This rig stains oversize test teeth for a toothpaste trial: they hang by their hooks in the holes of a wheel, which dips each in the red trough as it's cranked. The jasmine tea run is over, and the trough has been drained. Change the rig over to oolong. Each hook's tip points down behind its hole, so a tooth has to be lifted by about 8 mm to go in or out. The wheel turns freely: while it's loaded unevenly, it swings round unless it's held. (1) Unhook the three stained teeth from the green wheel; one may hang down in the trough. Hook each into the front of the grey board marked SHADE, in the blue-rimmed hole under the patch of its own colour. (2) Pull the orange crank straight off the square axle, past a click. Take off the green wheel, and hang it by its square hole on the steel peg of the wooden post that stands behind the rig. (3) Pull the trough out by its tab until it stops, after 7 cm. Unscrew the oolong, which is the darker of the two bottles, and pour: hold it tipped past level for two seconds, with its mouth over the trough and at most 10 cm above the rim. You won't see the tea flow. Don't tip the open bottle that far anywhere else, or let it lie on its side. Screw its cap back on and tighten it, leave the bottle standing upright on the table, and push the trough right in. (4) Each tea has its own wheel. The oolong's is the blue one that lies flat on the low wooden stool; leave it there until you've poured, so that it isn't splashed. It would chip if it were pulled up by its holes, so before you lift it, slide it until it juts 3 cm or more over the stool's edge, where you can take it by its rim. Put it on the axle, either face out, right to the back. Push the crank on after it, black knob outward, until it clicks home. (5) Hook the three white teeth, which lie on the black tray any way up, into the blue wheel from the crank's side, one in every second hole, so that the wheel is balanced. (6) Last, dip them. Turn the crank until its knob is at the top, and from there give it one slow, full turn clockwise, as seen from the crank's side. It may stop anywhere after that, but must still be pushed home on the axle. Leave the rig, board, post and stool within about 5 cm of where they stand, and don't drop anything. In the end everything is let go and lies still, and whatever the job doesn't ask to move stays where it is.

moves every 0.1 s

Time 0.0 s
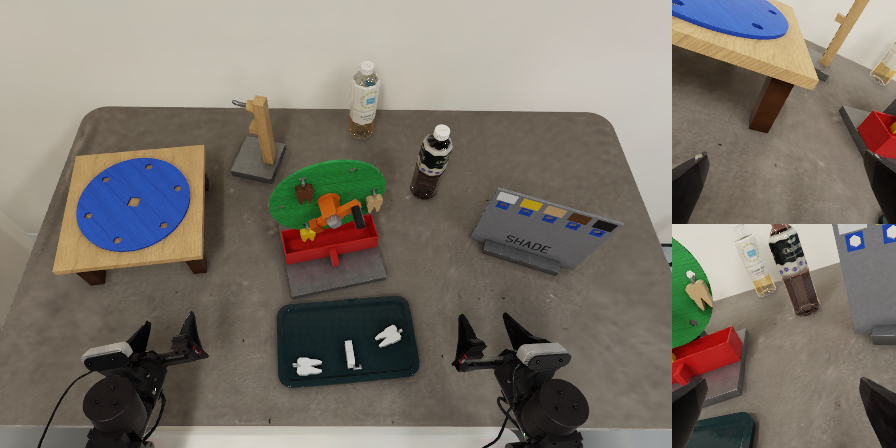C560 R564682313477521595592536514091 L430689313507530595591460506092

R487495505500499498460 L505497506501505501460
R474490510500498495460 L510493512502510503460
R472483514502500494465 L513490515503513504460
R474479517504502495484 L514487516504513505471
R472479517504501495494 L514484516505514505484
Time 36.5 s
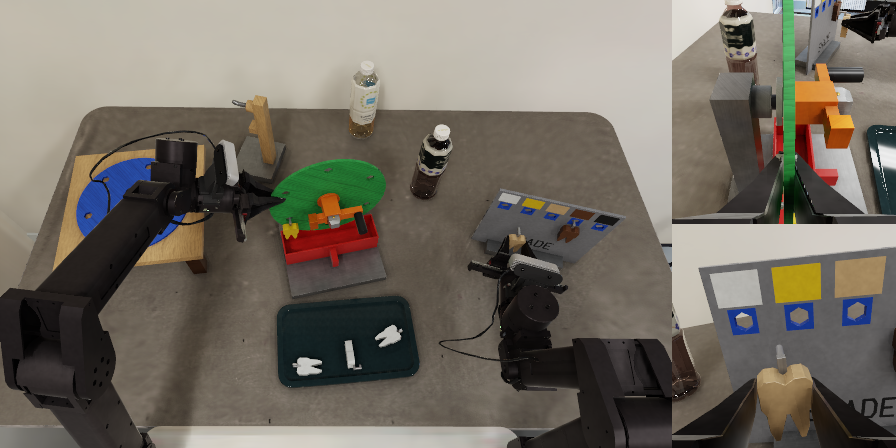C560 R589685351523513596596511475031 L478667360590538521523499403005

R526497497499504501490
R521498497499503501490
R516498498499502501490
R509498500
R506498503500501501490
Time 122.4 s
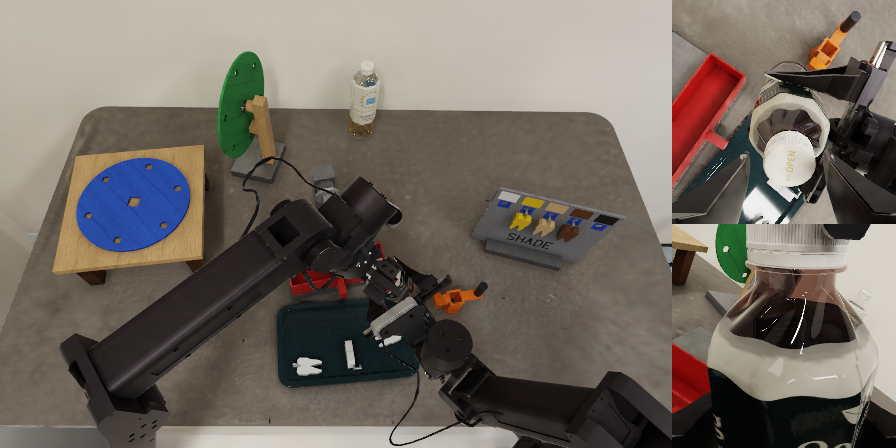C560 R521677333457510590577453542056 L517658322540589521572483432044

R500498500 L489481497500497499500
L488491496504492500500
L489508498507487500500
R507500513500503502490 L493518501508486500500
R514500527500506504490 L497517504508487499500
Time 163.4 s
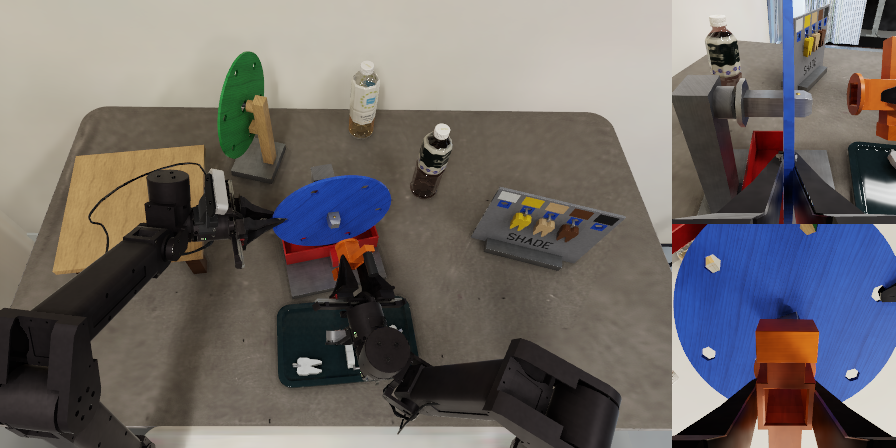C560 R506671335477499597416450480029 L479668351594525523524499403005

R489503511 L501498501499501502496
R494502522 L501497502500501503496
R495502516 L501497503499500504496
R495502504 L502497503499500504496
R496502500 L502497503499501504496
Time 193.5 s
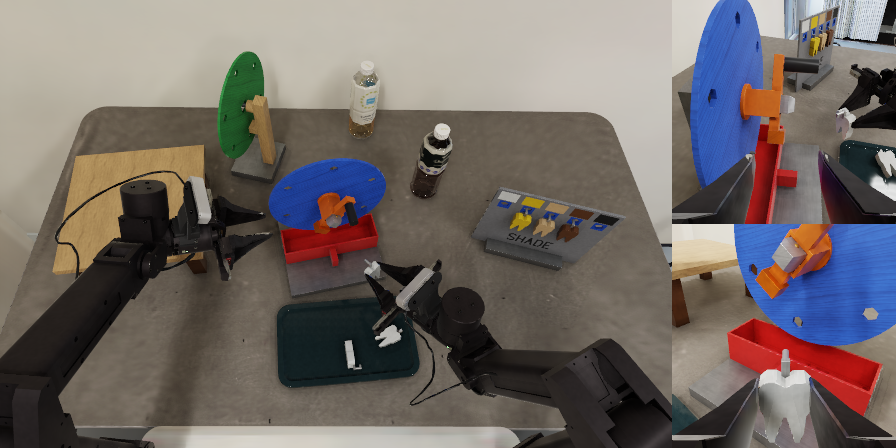C560 R517686336432520571571496570030 L473662346591529530532497405038

R503499520503516503490 L492500525500505506500
R503500521503517503490 L495501524500507505500
R503501523503519503490 L497502528500508505500
R505500518502515502490 L498503519500506504500
R505501520503517503490 L510505506500504502500
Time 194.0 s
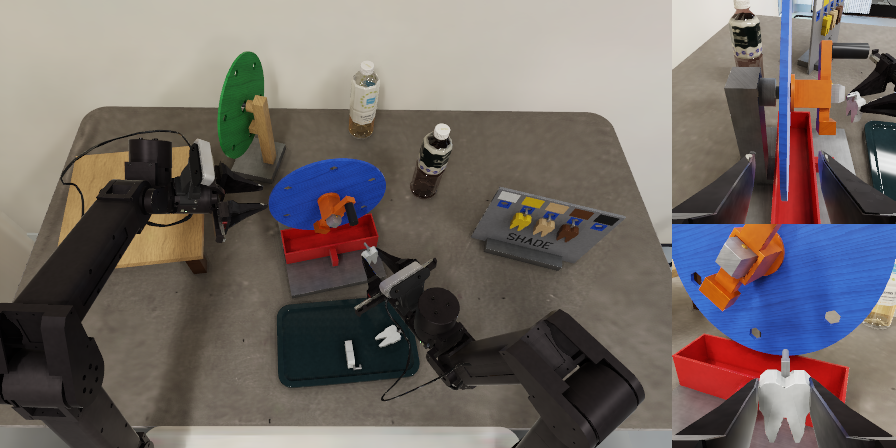C560 R517688345449515585585496552030 L471664359590537524525500403038

R504503525503520503490 L519506503
R504502518502516503490 L516504503
R506500516502514503490 L511504503
R505502516502513502490 L510505503
R504503516502513502490 L511506503
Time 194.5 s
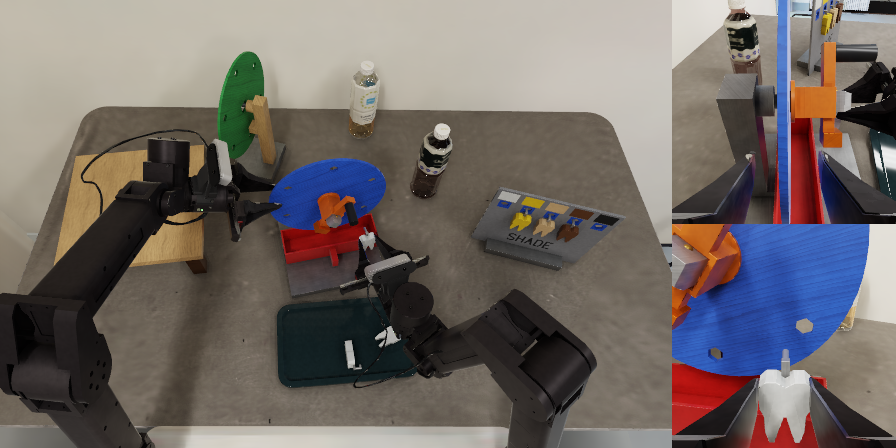C560 R516689354468511594594498533030 L477666360590537523524501403038

R505502513501512502490 L510505501
R505501510501508501490 L505502501
R505502509500506500490 L502501500
R504503509500505500490
R505503509500505500490
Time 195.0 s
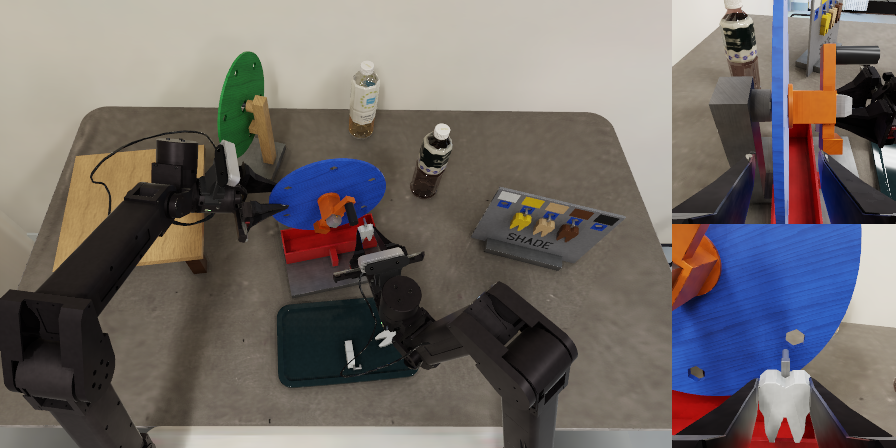C560 R516689358475508596597499525030 L479666360590537522524501403038

R506504509499504500490
R506503506499504500490
R505504503499503499490
R504504501
R504504501
R504503501
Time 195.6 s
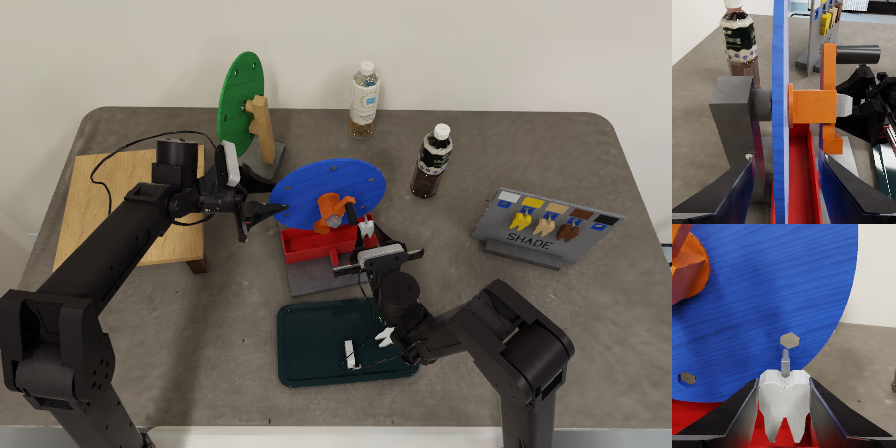C560 R516689360477509597597499524030 L479666360590538522524501403038

R504503501
R503502501
R502502500
hold
hold
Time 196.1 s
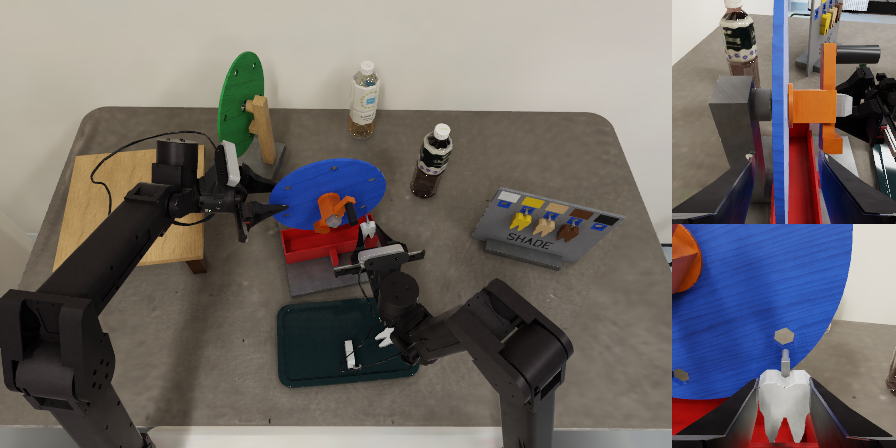C560 R517690360478509597598499522030 L479666360590538522524501403038

hold
hold
L499500503500501500463
L497500505500500500463
L497499504500500500477
L498497502
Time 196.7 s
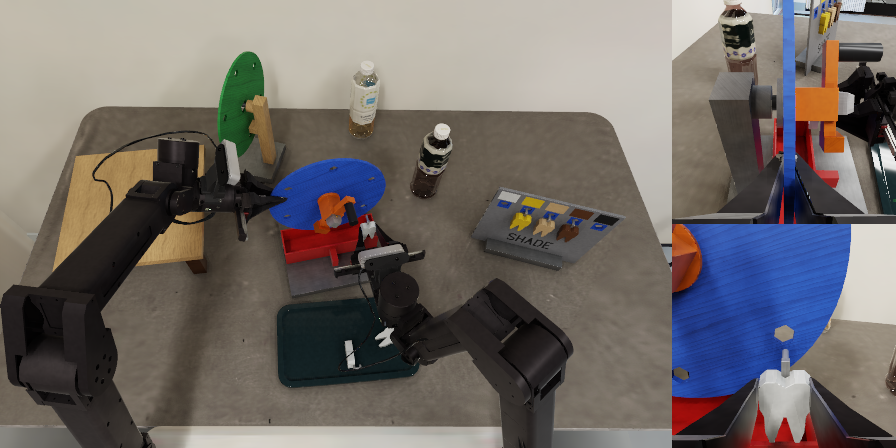C560 R517690360478509597598499522030 L479667361590538521523499403005

L498497503
L498497503
L498497503
L498497503
L498498503
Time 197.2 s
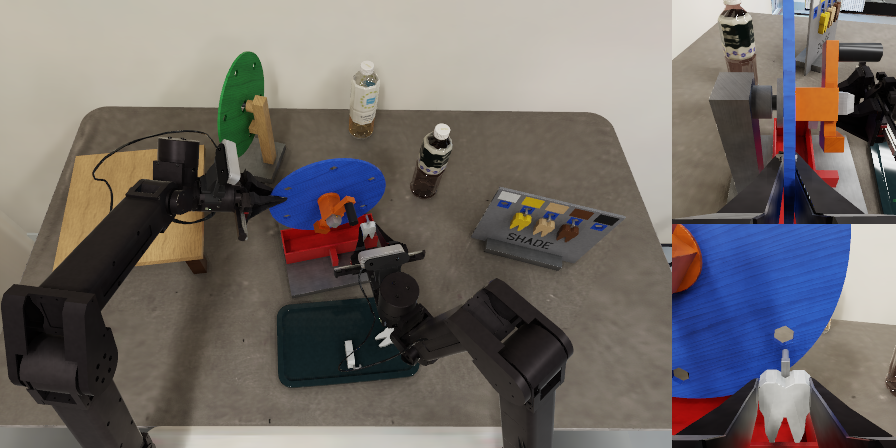C560 R517690360478509597598499522030 L479667361590538521523499403005

L498498503
L498498503
L498498502
L498498502
L499498502
L499499502
L499499502
L499499502
L499499502
L499499502
L499499502
L499499502
L499499502
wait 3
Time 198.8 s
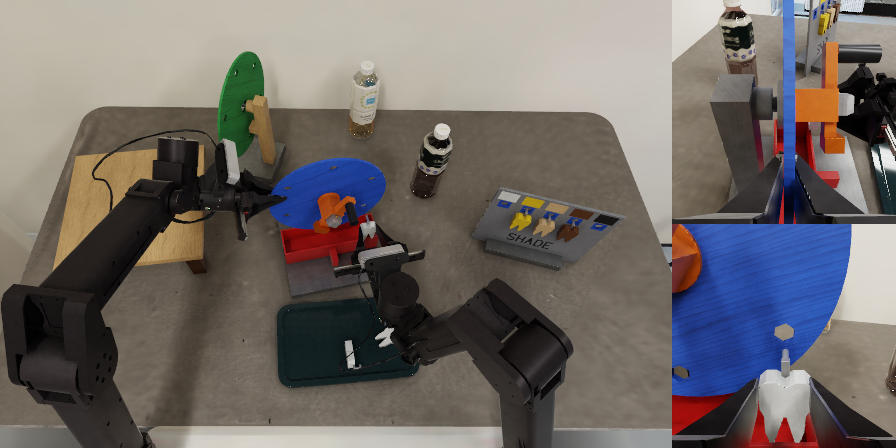C560 R517690360478509597598499522030 L479667361590537521523499403005

hold
R499498505
R498496509501499501490
R497498511
R495500510
R495500509
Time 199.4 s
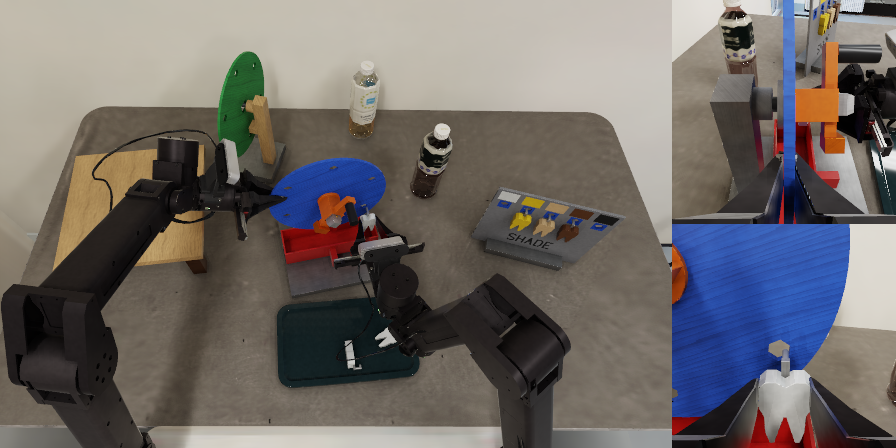C560 R517688364479508597598500521030 L479667361590537521523499403005

R495501509
R496502509
R496502508
R496501505
R497502502
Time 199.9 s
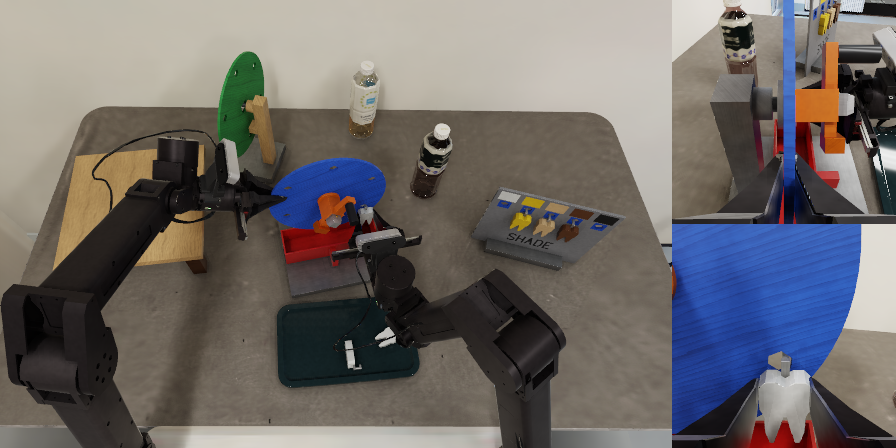C560 R516689367479508597598500521030 L479667361590537521523499403005

R498501501
R498504501
R498507500
R497507500
R497506499
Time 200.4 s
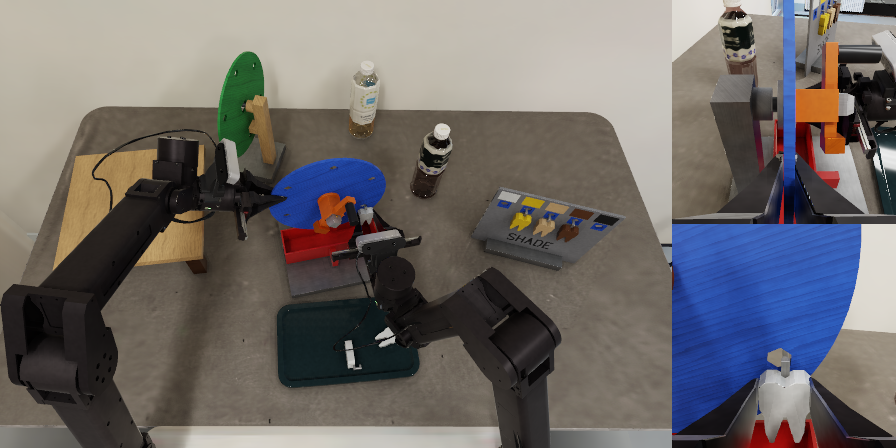C560 R516690368479507598598500521030 L479667361590537521523499403005

R496505497
R496504497
R496503498
R498502499
R498502499
R498501499
R498501499
R498501499
R499501499
hold
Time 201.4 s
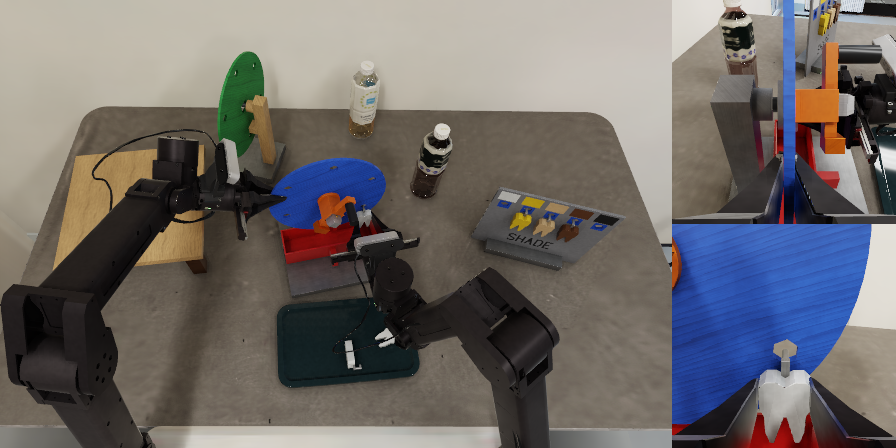C560 R515691367478508597598499522030 L479667361590537521523499403005

R499501500499499500514
R499501500500499500513
R500501500500500500509
hold
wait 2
R503499489499500500500
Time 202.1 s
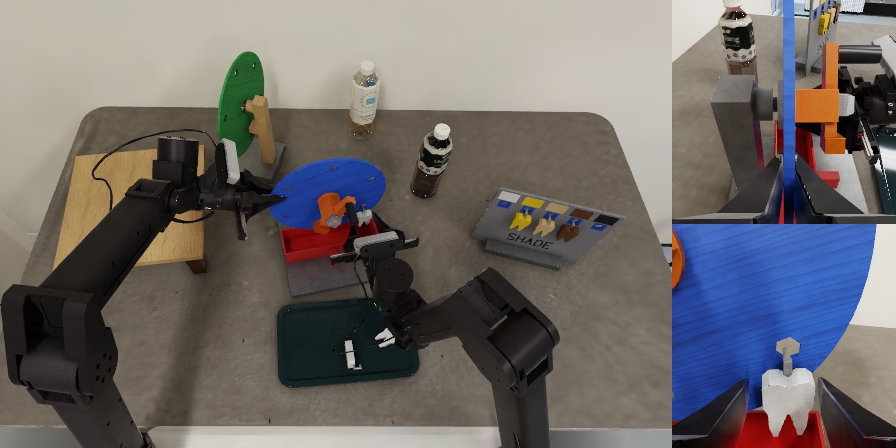C560 R515691366477509597597499523041 L479667361590537521523499403005

R505500478498501500500
R506501474492503499500
R507503475486506498500
R508507476481508497500
R508512475478509495500
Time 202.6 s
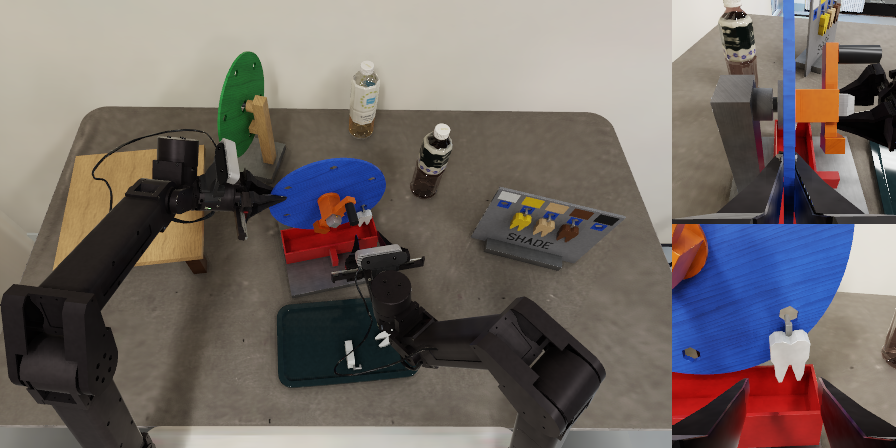C560 R517691354483527595598501518041 L479667361590537521523500403005

R510514474478509495500
R510513474478509495500
R510512473478509495500
R510510473479509495500
R512510472479509495500
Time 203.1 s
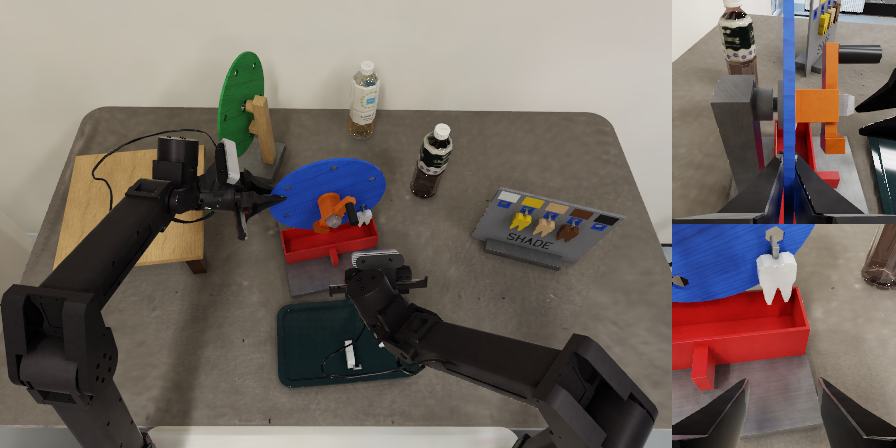C560 R519695342496558582600498506041 L479667361590537521523500403005

R512509472479509495500
R511508472479509495500
R510508471479508495500
R510508471479508495500
R510507470479508495500
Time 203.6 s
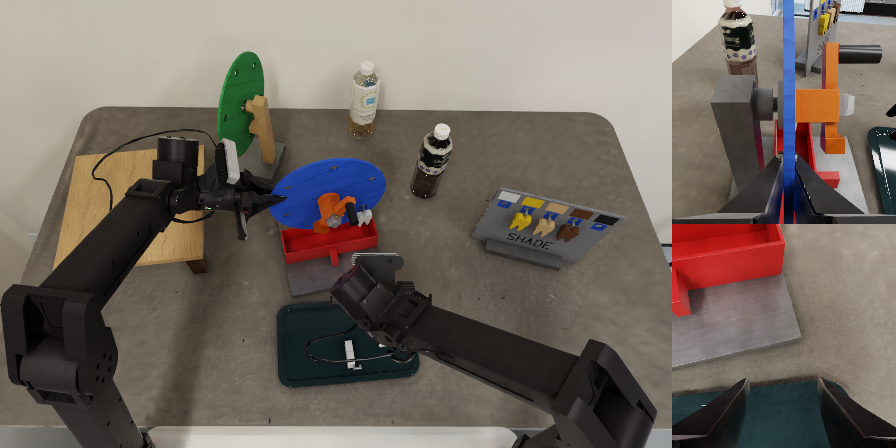C560 R523698330509581558600492496041 L479667361590537521523500403005

R510506470479508495500
R510506470479508495500
R508503481486506496500
R508502483488505496500
R508501483488505497500
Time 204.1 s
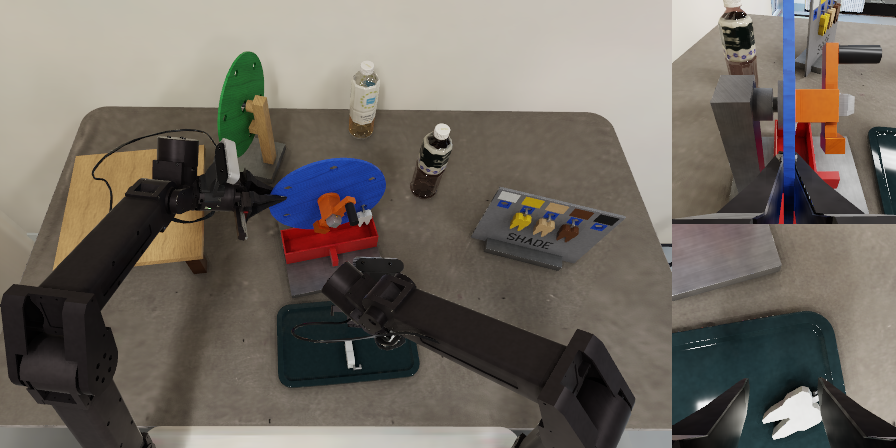C560 R525701319518592534598485490041 L479667361590537521523500403005

R508502483487506497500
R507500489492504497500
R506499491494503497500
R505499491494503497500
R505500491494503497500
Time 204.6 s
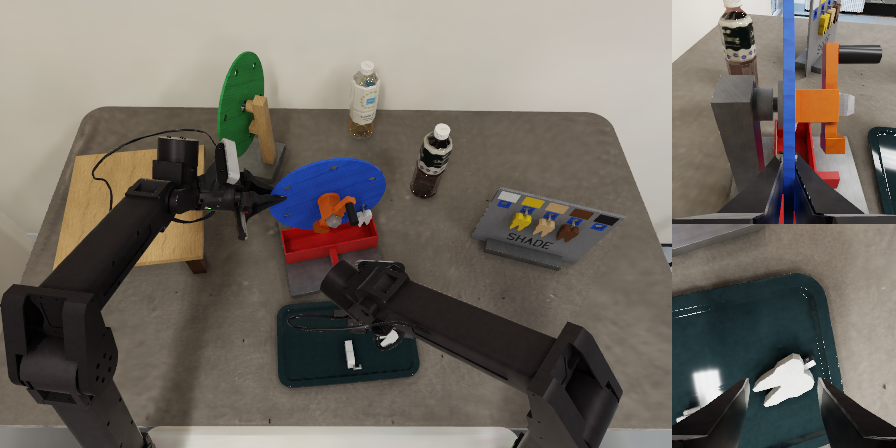C560 R526702314521596521597481487041 L479667361590537521523500403005

R506500491494503498500
R506499491494503498500
R505499491493503497500
R505499493495502497500
R505498496502519500500
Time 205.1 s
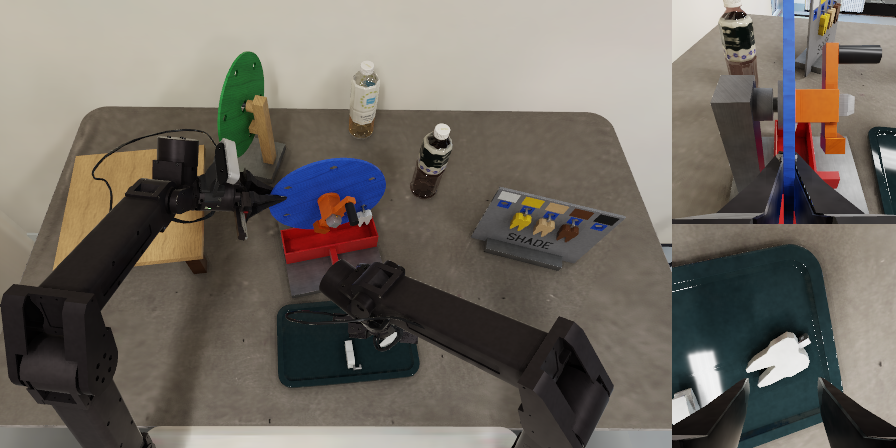C560 R526702311523597512596479482041 L479667361590537521523500403005

R504497499508537503500
R504497499511547505500
R504497499511550505500
R504497500511550505500
R505498499511550505500
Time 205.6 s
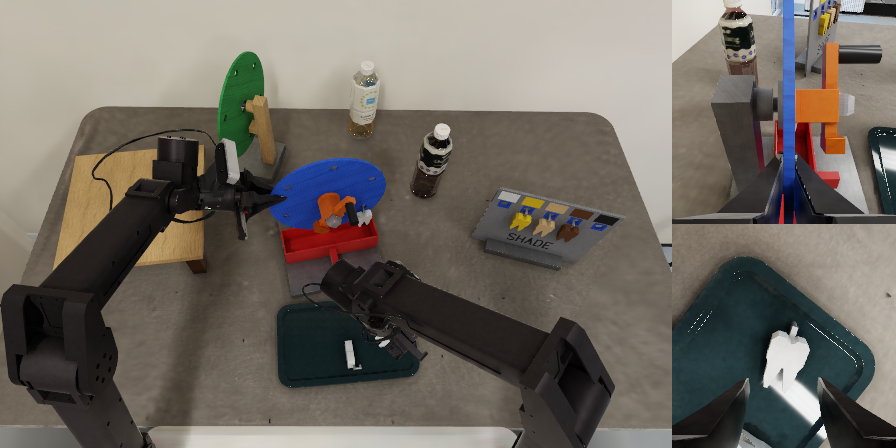C560 R526702311523597511562495422041 L479667361590537521523500403005

R505498499508533502500
R505498499503515500500
R505497499501504498500
R505497499
R505498499
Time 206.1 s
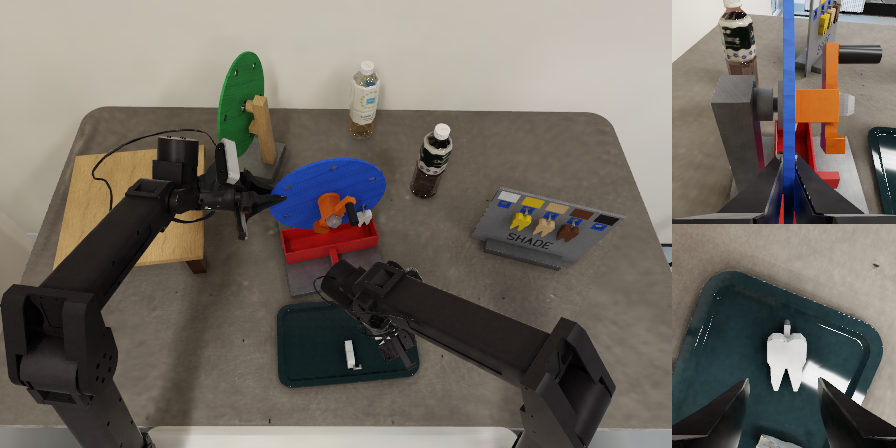C560 R526702311523597511545500411041 L479667361590537521523500403005

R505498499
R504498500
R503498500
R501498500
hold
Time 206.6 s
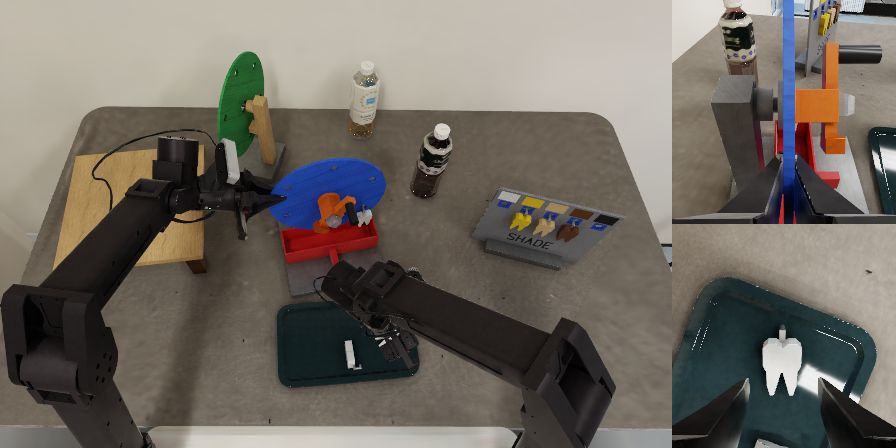C560 R527702311525596511544499410041 L479667361590537521523500403005

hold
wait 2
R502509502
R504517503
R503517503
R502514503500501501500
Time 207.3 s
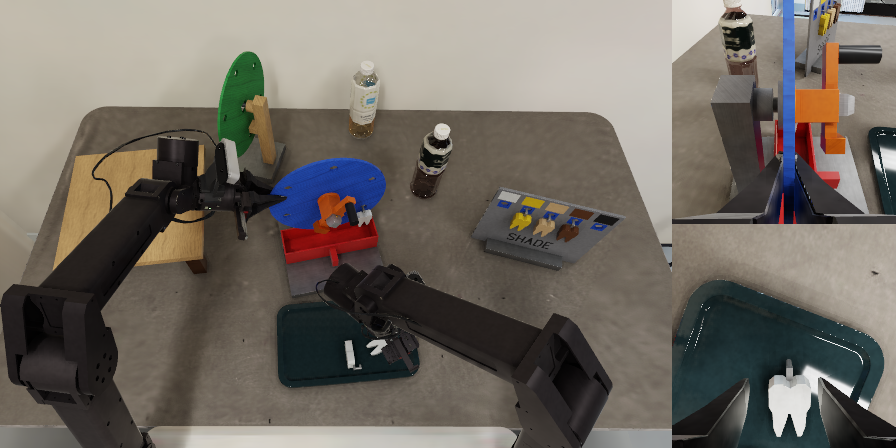C560 R529706311525596511544499410041 L479667361590537521523500403005

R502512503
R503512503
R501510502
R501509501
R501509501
